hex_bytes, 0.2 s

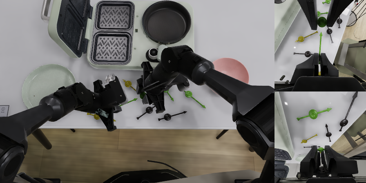R -13 790 272, -38 92 -12, 30 0 -95, 20. L -99 814 246, 42 90 14, 30 1 -95, 2. Camera 857, -4 94 34, 100 4 0

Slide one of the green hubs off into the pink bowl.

8778147A680C82B7DFE337A27D17C37EB7CF7DAFFF
